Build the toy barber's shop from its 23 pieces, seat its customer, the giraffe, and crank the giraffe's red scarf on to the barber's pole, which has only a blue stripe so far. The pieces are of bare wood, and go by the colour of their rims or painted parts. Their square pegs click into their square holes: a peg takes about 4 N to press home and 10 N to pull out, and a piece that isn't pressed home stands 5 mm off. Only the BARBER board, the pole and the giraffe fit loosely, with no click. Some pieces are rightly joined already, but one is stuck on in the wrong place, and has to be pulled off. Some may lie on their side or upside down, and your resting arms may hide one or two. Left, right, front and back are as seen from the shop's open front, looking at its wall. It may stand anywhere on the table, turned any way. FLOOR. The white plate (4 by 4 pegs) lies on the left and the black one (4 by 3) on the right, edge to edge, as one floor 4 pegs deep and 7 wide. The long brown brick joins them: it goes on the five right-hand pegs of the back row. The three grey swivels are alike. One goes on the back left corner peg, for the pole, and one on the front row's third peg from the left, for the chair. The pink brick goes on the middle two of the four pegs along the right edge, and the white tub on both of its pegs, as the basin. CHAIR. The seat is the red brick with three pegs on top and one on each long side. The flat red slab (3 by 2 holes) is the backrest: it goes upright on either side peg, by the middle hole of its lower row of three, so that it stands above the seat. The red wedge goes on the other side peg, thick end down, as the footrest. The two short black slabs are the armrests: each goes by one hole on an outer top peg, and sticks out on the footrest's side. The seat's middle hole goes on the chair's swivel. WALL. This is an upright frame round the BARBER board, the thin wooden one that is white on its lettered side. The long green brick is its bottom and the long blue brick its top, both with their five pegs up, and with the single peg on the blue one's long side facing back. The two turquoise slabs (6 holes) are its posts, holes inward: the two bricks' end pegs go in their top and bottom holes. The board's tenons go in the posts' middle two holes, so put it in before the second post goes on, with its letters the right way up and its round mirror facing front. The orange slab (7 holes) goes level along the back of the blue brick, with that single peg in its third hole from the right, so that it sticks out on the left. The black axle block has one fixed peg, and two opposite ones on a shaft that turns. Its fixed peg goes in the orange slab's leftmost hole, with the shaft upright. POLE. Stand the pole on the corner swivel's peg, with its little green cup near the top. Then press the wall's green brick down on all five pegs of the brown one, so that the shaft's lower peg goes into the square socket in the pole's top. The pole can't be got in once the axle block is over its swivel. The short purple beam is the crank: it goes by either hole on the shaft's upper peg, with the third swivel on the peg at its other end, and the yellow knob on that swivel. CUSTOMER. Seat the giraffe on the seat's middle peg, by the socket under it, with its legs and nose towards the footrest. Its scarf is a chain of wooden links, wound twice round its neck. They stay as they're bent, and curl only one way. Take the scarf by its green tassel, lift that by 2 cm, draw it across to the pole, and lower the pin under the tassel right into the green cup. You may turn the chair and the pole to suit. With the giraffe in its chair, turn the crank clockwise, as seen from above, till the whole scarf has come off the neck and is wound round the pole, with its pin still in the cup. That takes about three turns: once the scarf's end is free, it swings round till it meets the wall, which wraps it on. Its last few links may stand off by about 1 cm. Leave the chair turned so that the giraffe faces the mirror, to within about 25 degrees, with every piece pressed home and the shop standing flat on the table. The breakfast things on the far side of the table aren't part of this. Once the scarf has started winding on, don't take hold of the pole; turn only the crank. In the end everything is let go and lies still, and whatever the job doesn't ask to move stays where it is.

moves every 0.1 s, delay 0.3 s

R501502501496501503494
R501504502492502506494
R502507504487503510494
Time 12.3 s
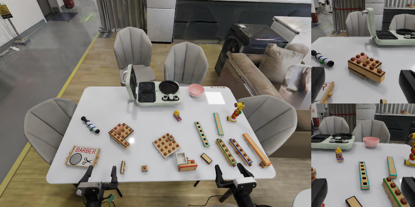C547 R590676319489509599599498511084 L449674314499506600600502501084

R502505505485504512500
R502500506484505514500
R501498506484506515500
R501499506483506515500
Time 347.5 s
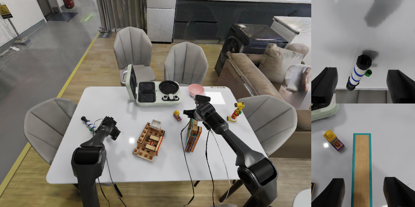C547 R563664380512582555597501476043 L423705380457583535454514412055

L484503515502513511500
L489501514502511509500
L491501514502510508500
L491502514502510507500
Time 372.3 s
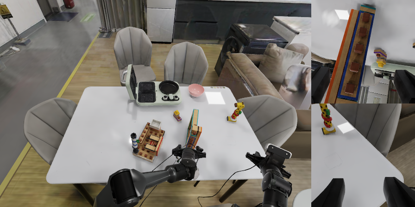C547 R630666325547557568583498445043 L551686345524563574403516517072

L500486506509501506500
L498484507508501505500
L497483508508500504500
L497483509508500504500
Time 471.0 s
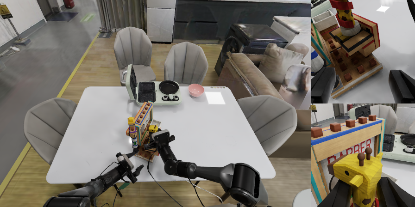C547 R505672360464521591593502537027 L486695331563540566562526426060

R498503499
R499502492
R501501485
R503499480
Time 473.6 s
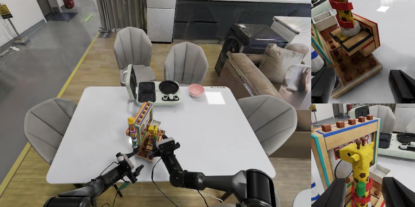C547 R510670349464521591593501537039 L486695331563540566562526426060

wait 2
R504492503499497503500 L501501500497499502489
R508483506498493506500 L503502501494497505489
R517473507497489509500 L502500503492494507485
R525467507497488509500 L501496506491492507489
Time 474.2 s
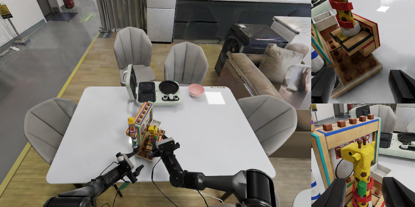C547 R509670348463522590593502537039 L486695331563540566562526426057

R522473504497490507500 L499495507493491505495
R526480499496492504500 L497491507494489504489
R532485495495492502500 L496488505494488503489
R535488494495493501500 L495486506495487502495
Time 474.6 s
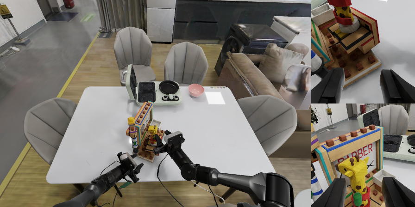C547 R515660350449520584586512550039 L487694331556549566564525427039

R538494492494496498500 L494483506495486501500
R540500490493499496500 L493481505496485501500
R542504490492500495500 L492479505496484500500
R542509490491502494500 L493479507496484500500
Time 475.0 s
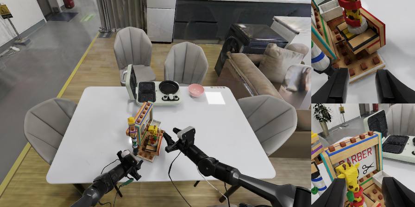C547 R525655348441523577580515558039 L487690332548553570571523434029

R542513490491504494500 L494480510495483499500
R541515489490506494500 L496480511495483499500
R529512494492506497500 L495486509496487500500
R528514494492508497500 L499487511496488500500
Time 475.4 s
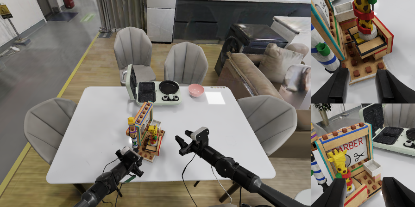C547 R538655344442532575581511558039 L486684333540554574580519443029

R532515494492509496500 L504487514495487501500
R537517492490510495500 L508486516493485501500
R526514495492508498500 L504492513495488502500
R526515494492509498500 L505493512495487503500
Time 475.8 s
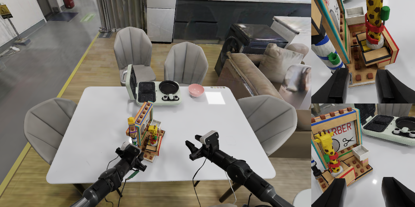C547 R549658339448541575584506554039 L487678336533556576587513453029

R529516493492511498500 L509492512495486503500
R534518492491512497500 L512488514495484503500
R522514496492509499500 L505491511498488503500
R518513496493508499500 L506490508498486503500
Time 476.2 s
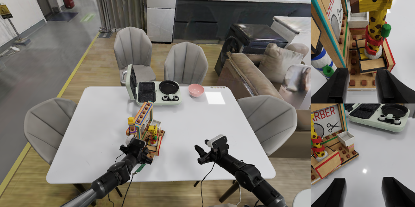C547 R560662336459549577588501547039 L492674339526560575593506463029

R517513496494508500500 L509489506498485503500
R518513496493508500500 L511487506498484503500
R511511499494506501500 L503489505500487504500
R503509502495503503500 L499491505501488505500
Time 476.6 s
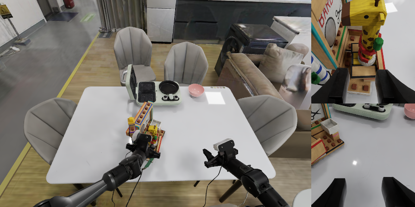C547 R570665332469555578592497538039 L499672342520564574597500474029

R497507504496502504500 L498492505502489505500
R495506505496501504500 L499491506502489505500
R494506504496501505500 L497491506503490505500
R494506504497501505500 L495490506503491506500
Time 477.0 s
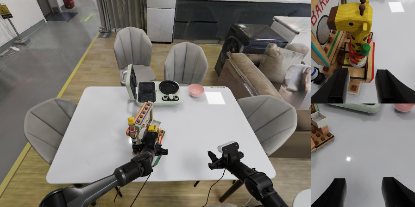C547 R575666331476558578594495533039 L505670342513567573599496485029

R494504504498500504500 L494492507504492506500
R496502504499500503500 L493493509504492506500
R497502503 L492494510504492506500
R499501502 L490493509505494507500
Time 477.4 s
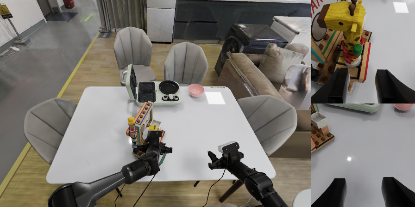C547 R575667331475558578595498532039 L509670342509569572600494493029

L488491507505495507500
L486489506505496507500
L486488507506496507500
L486489506506496508500
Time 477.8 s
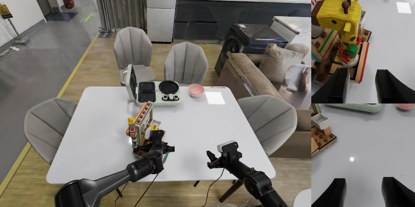C547 R574667331474558577595500533039 L510672343508570571600493496029

L486489506506496508500
L487490506505497507500
L489493505504498505500
L493496503503499504500
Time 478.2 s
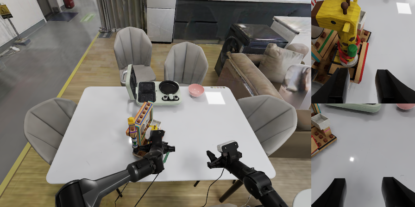C547 R574667331474558577595500532039 L510671343507569572600494497029

L495497502
L497498501
hold
hold
